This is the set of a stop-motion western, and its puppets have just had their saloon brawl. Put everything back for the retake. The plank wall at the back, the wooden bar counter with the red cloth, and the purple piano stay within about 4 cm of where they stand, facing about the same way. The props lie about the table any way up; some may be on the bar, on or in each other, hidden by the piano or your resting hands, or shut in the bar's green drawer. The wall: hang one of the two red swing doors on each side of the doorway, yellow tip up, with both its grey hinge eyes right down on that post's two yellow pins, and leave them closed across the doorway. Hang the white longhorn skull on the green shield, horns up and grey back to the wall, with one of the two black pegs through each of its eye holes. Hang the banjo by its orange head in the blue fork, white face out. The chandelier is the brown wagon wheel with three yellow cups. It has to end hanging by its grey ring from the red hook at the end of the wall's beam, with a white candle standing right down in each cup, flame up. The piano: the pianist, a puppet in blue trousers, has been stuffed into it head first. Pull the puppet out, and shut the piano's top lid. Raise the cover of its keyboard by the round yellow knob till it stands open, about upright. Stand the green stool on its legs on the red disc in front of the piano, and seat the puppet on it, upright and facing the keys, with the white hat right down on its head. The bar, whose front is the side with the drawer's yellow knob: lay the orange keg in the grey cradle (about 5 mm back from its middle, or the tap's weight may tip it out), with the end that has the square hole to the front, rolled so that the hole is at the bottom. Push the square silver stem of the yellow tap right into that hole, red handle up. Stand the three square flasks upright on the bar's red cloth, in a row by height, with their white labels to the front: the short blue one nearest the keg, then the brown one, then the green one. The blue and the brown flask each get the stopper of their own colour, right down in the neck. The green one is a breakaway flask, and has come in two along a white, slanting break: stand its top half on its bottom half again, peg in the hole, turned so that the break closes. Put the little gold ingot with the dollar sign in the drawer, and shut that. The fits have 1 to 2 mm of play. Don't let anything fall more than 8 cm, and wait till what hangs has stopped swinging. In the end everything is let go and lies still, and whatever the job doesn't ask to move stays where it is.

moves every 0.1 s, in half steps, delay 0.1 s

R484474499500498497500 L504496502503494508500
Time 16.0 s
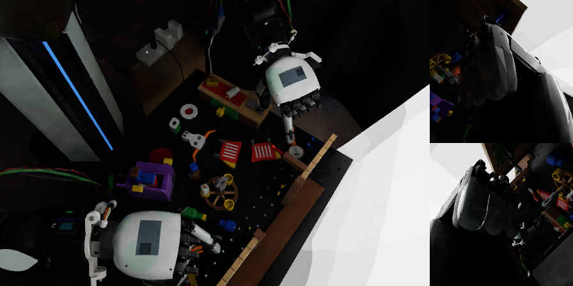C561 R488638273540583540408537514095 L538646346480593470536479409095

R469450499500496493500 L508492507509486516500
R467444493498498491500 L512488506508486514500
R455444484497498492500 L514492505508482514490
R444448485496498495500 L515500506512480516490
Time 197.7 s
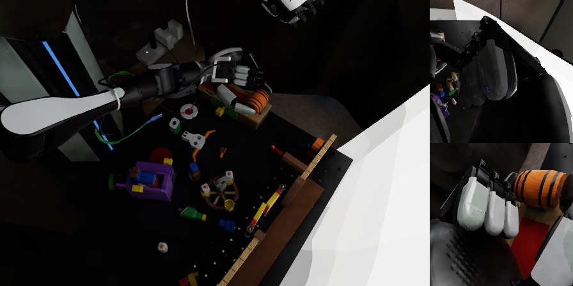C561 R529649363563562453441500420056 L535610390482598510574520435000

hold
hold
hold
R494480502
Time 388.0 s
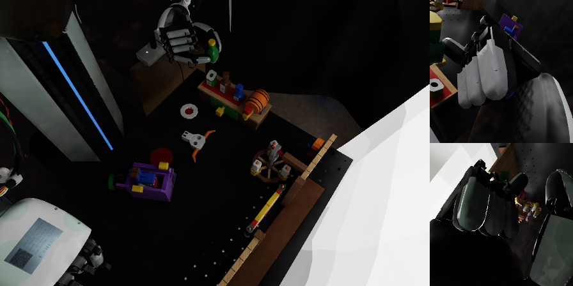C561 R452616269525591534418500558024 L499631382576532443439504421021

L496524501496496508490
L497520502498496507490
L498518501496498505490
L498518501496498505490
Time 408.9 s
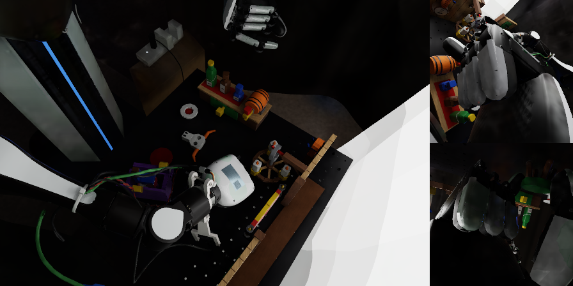C561 R500663316467564569408496460034 L534616379564568464459490409030

hold
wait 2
R500500500503500500518
R500500500503500500518
R500502500500500500514
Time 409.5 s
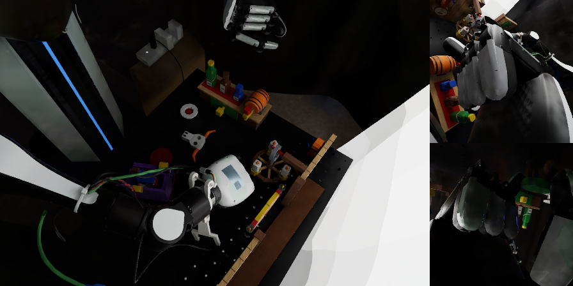C561 R500663317467563570408496460035 L534616379564568464459490409030

R500502500498500501509
R500502500498500501507
R499500498500498500506
R499502498500498500505
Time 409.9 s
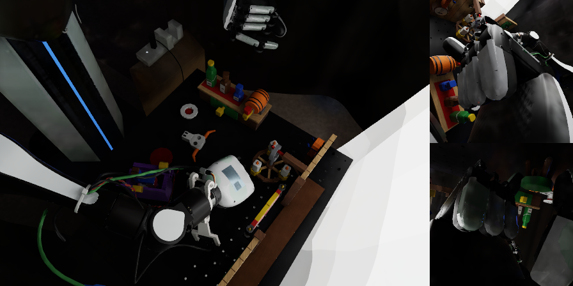C561 R500664317467563570408496460040 L534616379564568464459490409030

R500502500500500500505
R500502500500500500505
R500500500499500498505
R499500498499500498505
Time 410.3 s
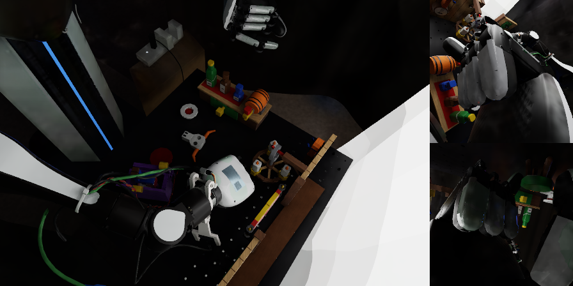C561 R500663317466563570409496460040 L534616379564568464459490409030

R499500498500500500505
R499502498498500501505
R500502497498500501505
hold
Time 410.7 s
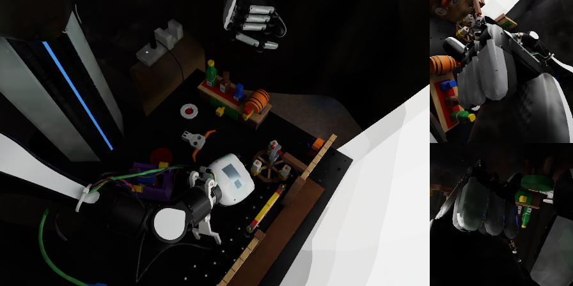C561 R500664318466563570409496459041 L534616379564568464459490409030

hold
hold
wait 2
R503480490 L486498478502508503500
R506460481 L471498455508516507500
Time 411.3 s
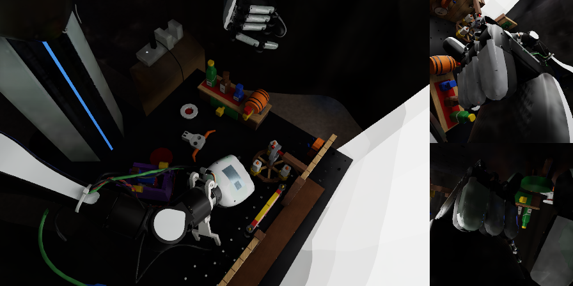C561 R499664317466563570409495460041 L533617379563569464458491410030

R514442489505500496500 L471496439505518504506
R520436503511502494500 L477498430501518502506
R516450508511500494500 L477504437500516503506
R509450506510498493500 L475512436502516503507
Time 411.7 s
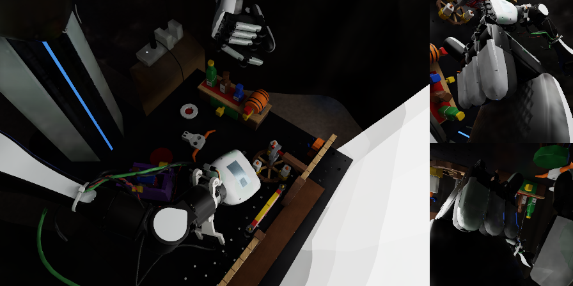C561 R502654317467560572409498460041 L527619370554575462446496416031

R507442502511498492500 L469524436508520507507
R506436501511498492500 L464524429508522507506
R496438481504496492500 L463524428505522506507
R484442462498496494500 L459526429505522506507
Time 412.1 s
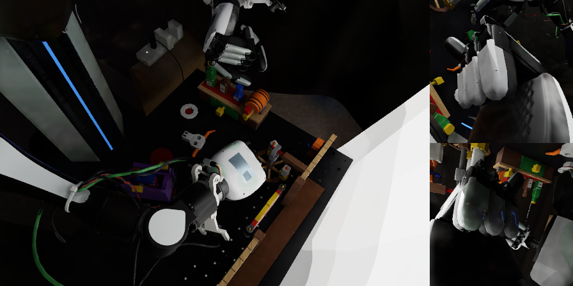C561 R503644317468557576409505458041 L521625360546580461437499423034

R477440450495498494500 L457532430509524508506
R471444442492500493500 L457534430509524508507
R464448439492500493500 L460532430506524508506
R460452437492502496500 L458534431509522508506
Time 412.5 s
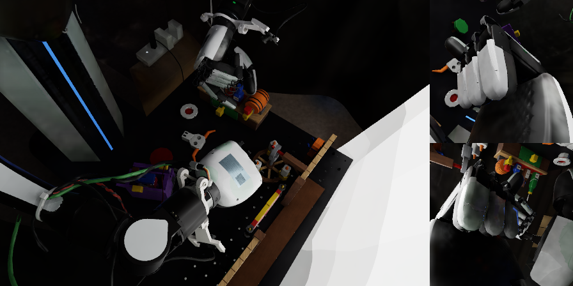C561 R499634309468561573410506456041 L514631349537584461427500432037

R472468456495502496500 L471522452506516505505
R470470457495502496500 L470522450504516505507
R461468452493502498500 L467530447508518507506
R455462447493500498500 L466538438509520506506
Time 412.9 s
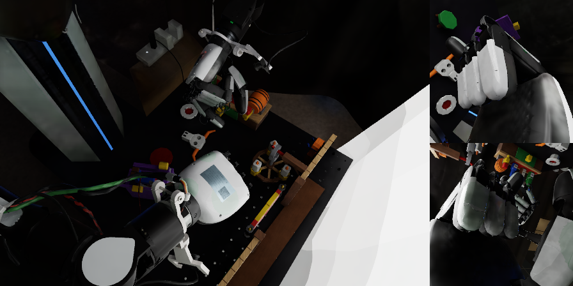C561 R493628301469565570410505456041 L509636341529588462420501440039

R469470459 L470522450504514505505
R464476459496504498500 L468526451505514506506
R455476454493504498500 L467534450508518507506
R446470448493502498500 L468544441509520506505
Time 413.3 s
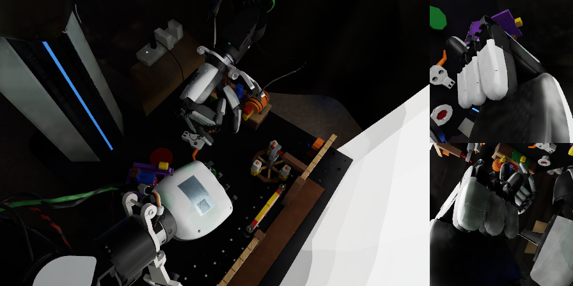C561 R486623293470568567410504456041 L504642333522591464414500449041

R463476461 L471530455506514505505
R459482463497504500500 L470534457506512505500
R449482459494506499500 L471544455506514505500
R439478456494504499500 L474554449508516504500
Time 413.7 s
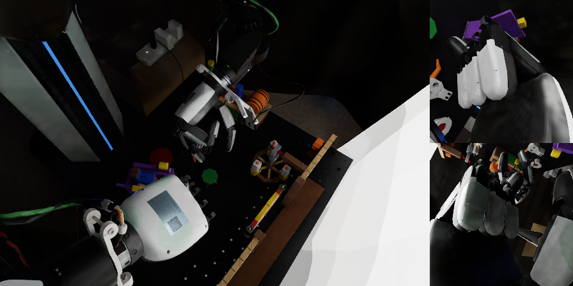C561 R478619286471570565410502457041 L500648325516593466410500456042

R455484464 L475538461505512504500
R453490465497506500500 L480518477501506502500
R442492463497506502500 L488504491
R438490464497506502500
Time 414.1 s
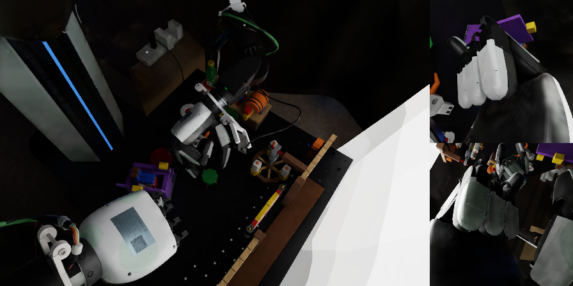C561 R469617279472572563408500460041 L497654319513594468407499462043

R453494471
R460498477
R461500482500504500500
R464500485
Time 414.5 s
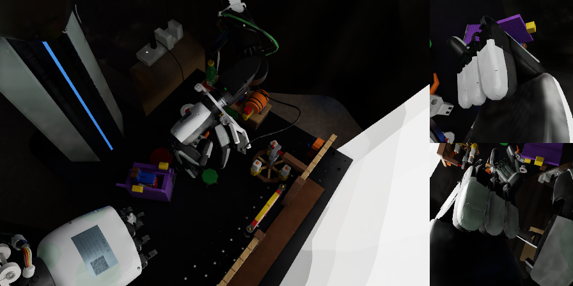C561 R460616274473573563407498463041 L496654319512594468407499462043

R469500486498504501500
R473500488
R481500492
R482500493
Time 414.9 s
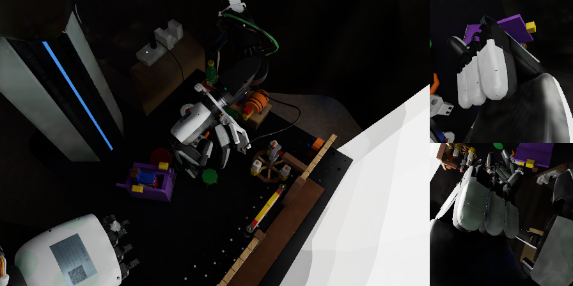C561 R455616271473573563407497464041 L497654319512594468407499462043

R482502493
R482502493500502500500
R484500492
R489500496
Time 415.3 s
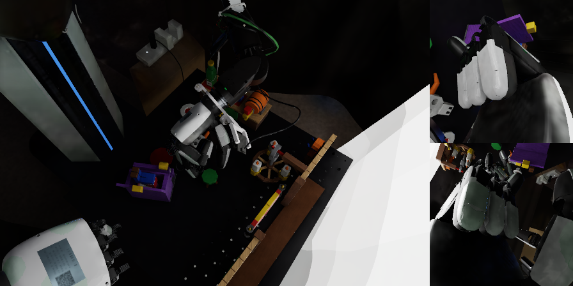C561 R452616270473573563406496465041 L497654319513594468407499462043

R494500499
hold
hold
hold
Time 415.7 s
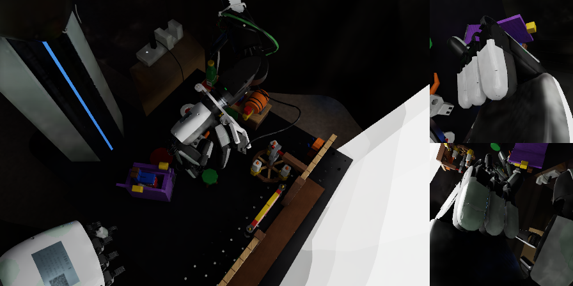C561 R451616269474573563406496465041 L497654319513594468407500462043

L506512495
L510522493500498500500
L510524493
L501522494
L498518494
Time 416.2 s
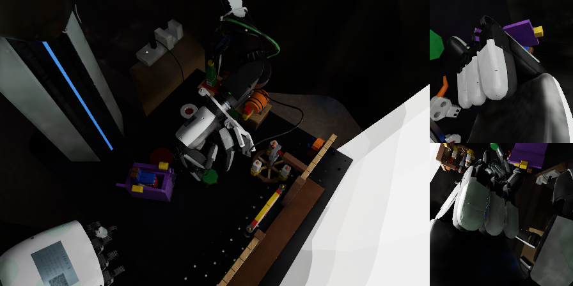C561 R451616269474573563406496465041 L499657319514594468408500461043

L496518495
L496518495
L495512496
L495512496
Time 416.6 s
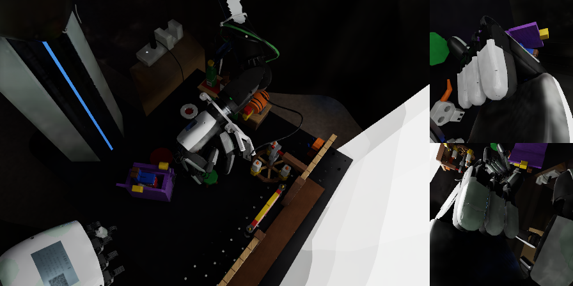C561 R451616269474573563406496465041 L499660318513594468408499461043

L498514497
L499512498
L497506500
L496502498
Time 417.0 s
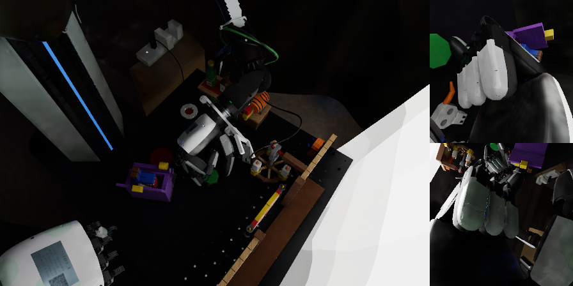C561 R451616269474573563406496465041 L499662318513594468408500461043

hold
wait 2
L497500500500500500460
L497500500500500500460
L500500500500500500470
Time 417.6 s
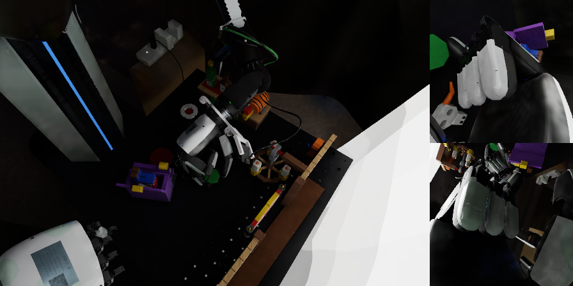C561 R451616269474573563406496465041 L499662318513594468408500461034

L500500500500500500470
L498500501501500502471
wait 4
L499476498502500499490
L502454499
L502460496
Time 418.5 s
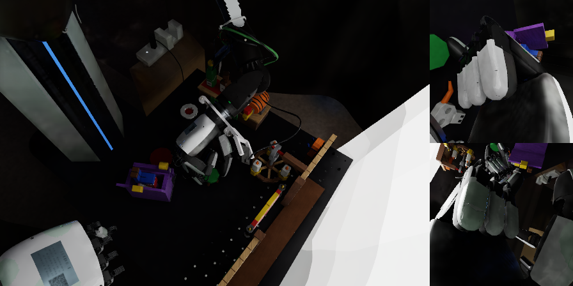C561 R451616269474573563406496465041 L498661318513595471408500461034

L508476497
L508492501
L504498502
hold
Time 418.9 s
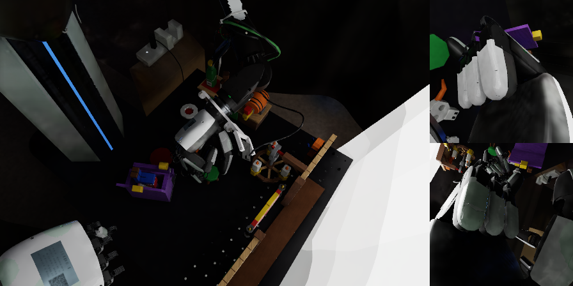C561 R451616269474573563406496465041 L499657317513594469408500461034

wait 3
L489456508499498498490
L477416512
L456410518
L451430525493500500490
L445454534
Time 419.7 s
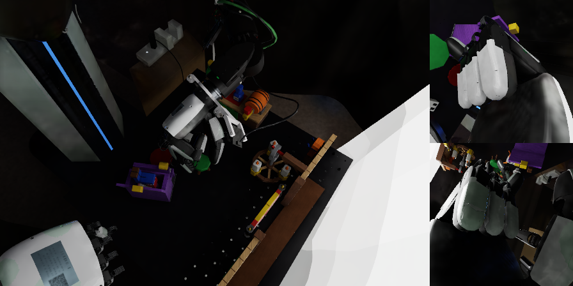C561 R451616269474573563406496465041 L492645319513594470408500460034

L468474524
L464488525497502500490
L452500529
L433506538
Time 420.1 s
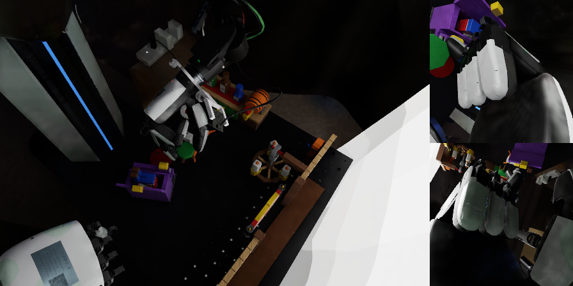C561 R451616269474573563406496465041 L484641324513594468408500461034

L452506529
L459520526
L462534523
L456542525
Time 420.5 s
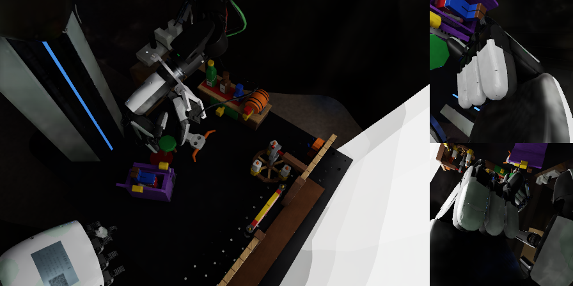C561 R451616269474573563406496465041 L475643329513594467408499461034

L461532522
L478532514
L489532508
L492534506
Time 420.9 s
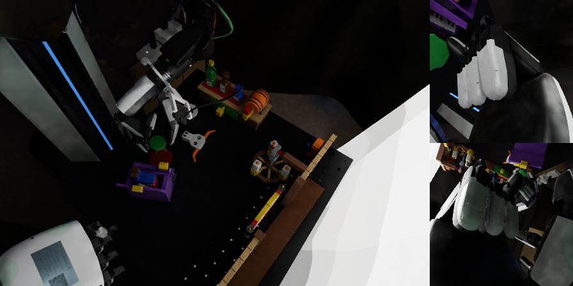C561 R451616269474573563406496465041 L469650332513594468408500462034

L492528503
L494522502
L496520501
L496518501
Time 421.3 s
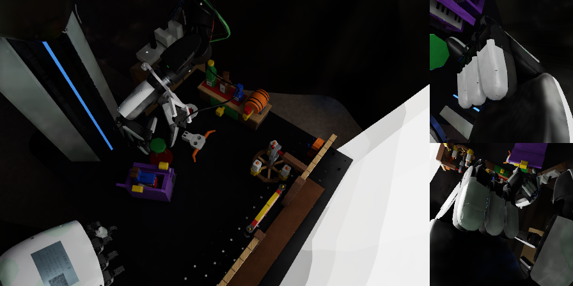C561 R451616269474573563406496465041 L468654333513594468408500462034

L496518501
L494518499
L496514501
L497508500
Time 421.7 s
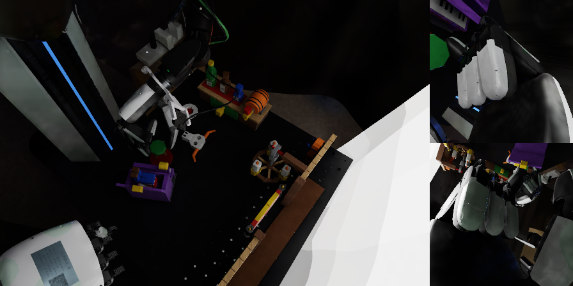C561 R451616269474573563406496465041 L467657333513594468408500462034

hold
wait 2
L498508497
L496514495
L496518495
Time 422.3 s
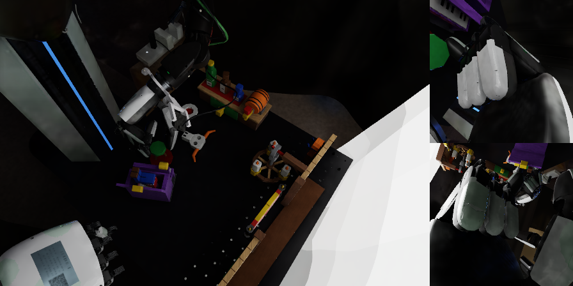C561 R451616269474573563406496465041 L467658333513594468408500462034

L498512497
L497512500
L499514498498498501490
L499512498
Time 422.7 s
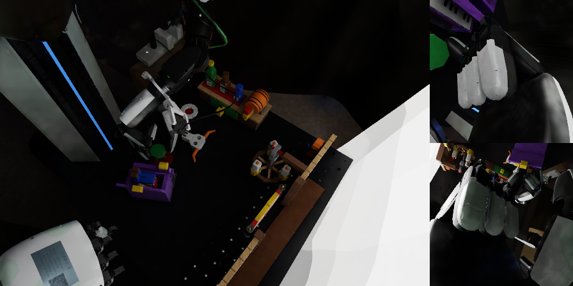C561 R451616269474573563406496465041 L467660332513594468408499461034

L498512501
L498508501
L498506501
L498506501
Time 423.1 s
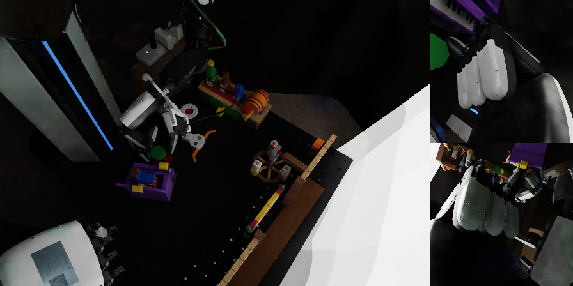C561 R451616269474573563406496465041 L467661332512594467408498461034

L500506503
L500506503
L500506503
L500506503
L500506503
L500506503
L501504502
L500504503
L498504501
L498504501
L501504502
L501504502502500499518
L498504501502500499518
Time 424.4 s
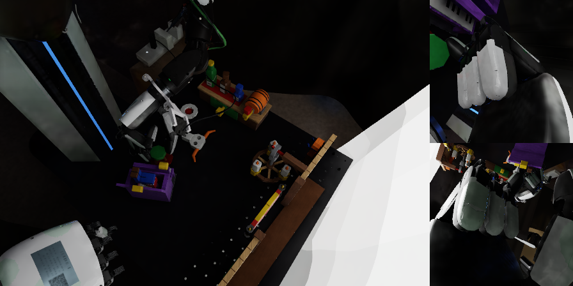C561 R451616269474573563406496465041 L467661332512594467408498461034

L498504501502500499515
L500498500500500500509
L502494496498500501506
L502492496498500501505
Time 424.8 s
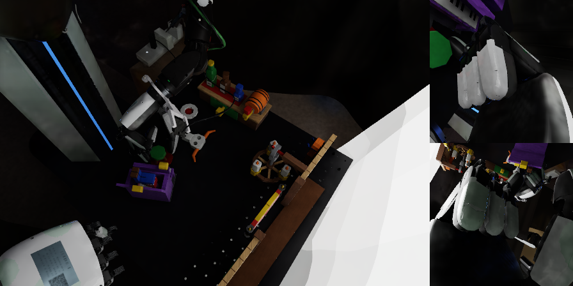C561 R451616269474573563406496465041 L467663333513594469408500461041

L502492496497500500505
L499492496
L499492496
L498492497
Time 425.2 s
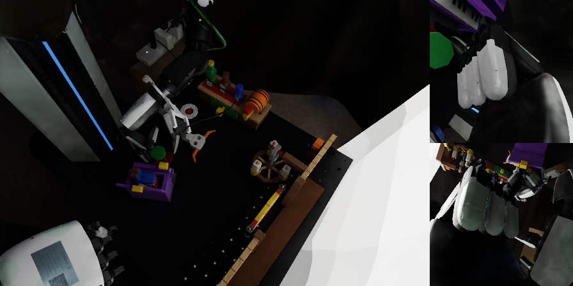C561 R451616269474573563406496465041 L467663333513594468408500461042

L498492497
L499492496
L499492496
L498492497
L498492497
L499492496
L499492496
L498492497
L498492497
L499492496
L499492496
R505492504496504485500 L497470500
R508486507493506470500 L495450504
R503490510490508467500 L508428511496498501500
R494500512490512470500 L527420519494494499500
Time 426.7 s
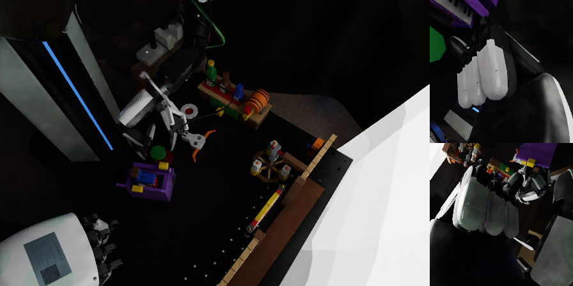C561 R453614271483578561406506466041 L466660334512595470408500461042

R490504510492510479500 L533434517495494496500
R490506513492512483500 L547444522494488495500
R494506512490512483500 L558448527492484496500
R495506516488512481500 L567448532492482496500
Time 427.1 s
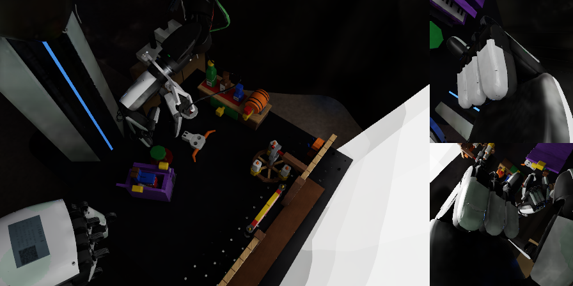C561 R454614273500583555406519471041 L471650338515594469410500457042

R494510519488514484500 L573450533492482493500
R494512522488516487500 L573452533492482493500
R494512522487516490500 L570452533492482493500
R495514524486518491496 L571454534494480495500
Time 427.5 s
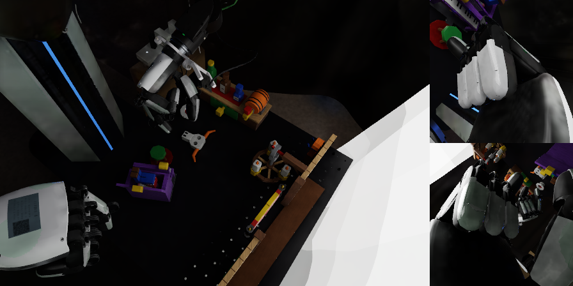C561 R455615277514587547407528477041 L483643344521592468415501447042

R496514525484518492500 L572456536494480495500
R493516528484518495500 L571458537494480495500
R496516531483518498500 L572458536494480495500
R497518532482520499500 L572458536494480495500
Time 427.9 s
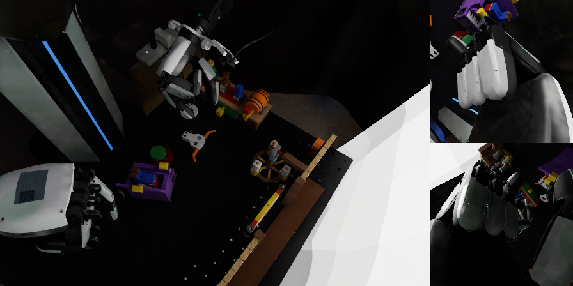C561 R456617282525591533406531485041 L496636350529590468423502437042

R499516531482518499500 L569458535494482495500
R499520536484518502494 L572458536492480493500
R501520537482518503494 L574460535492480493500
R503518538481516502500 L572462536492480493500
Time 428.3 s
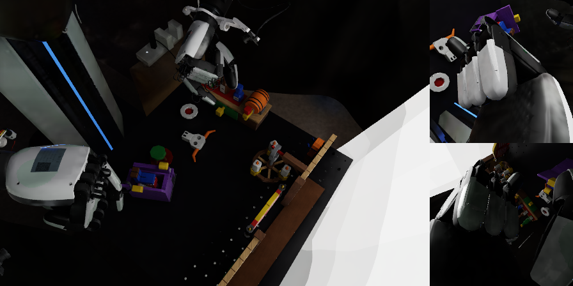C561 R456620288529594518405531494039 L508630356535589469430503428042

R504518542482516503495 L572462536492480493500
R505522544484516505500 L571462537492480496500
R508522547485514506500 L569462535492482496500
R511524552486512508495 L571466537494482495500
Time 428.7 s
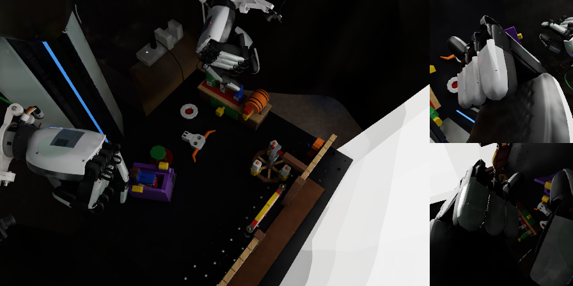C561 R457623293528596501404528502035 L520625362541587471439503421042

R513524553489512508500 L572466536492480493500
R513526553487510510500 L571468537491480494500
R515528556486508511495 L571478537491480494500
R516530558485506514500 L569488535494480495500
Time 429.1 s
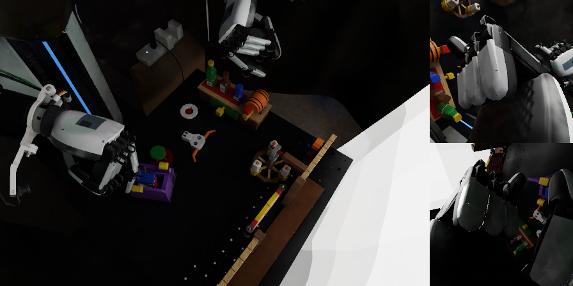C561 R458626298523597490403524509031 L531621367547584472448501415042

R516528558488504514500 L558498534496482495500
R517528555488504517500 L533498520498490497500
R517526550486502518500 L511500512
R517524545489502516500 L502496503
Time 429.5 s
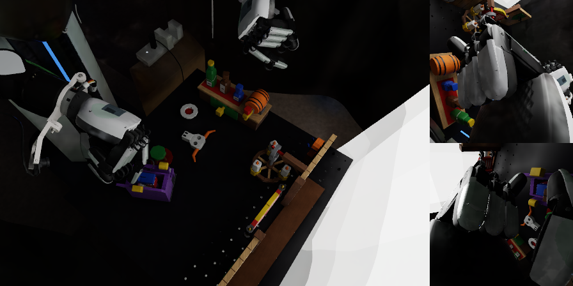C561 R459631305511597478402514513028 L540620372551582475456501410042

R515516534494500509500 L500494500
R511516524494498509500 L500494500
R506516515493500508500 L498494501
R504518512494502509500 L498494501
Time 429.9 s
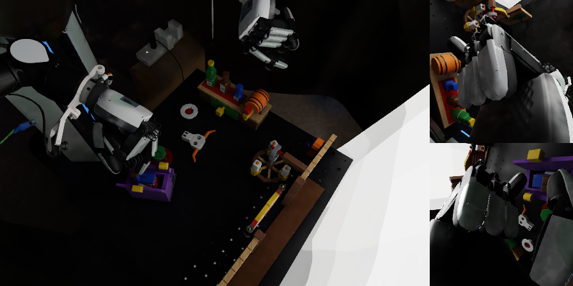C561 R460634310504596473401508513028 L541621372551582476456501410042

R505518514493502510500 L500494500
R505518514493502510500 L500494500
R505518514494502509500 L500494500
R504514512496500505500 L499494498
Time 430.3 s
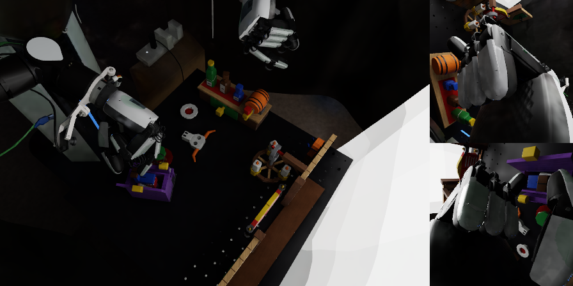C561 R461636311497595468401502515028 L541621372551582476456501410042

R503506508 L497494500
R501504502 L498494501
L500494500
L500494500
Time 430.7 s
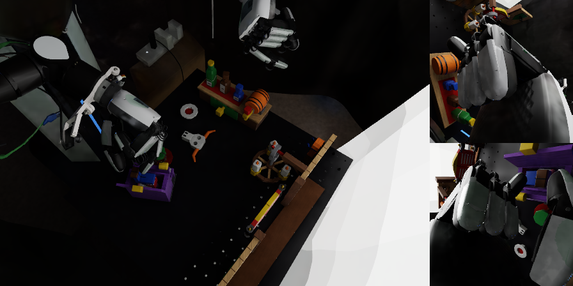C561 R461638312496594467401501515028 L541621373551582476456501410042

L497494500
L499494498
L499494498
L499494498
L497492500
L497492500
L500494500
L500494500
L500496500
R500512497500496500500 L499496498
R501520492 L497496500
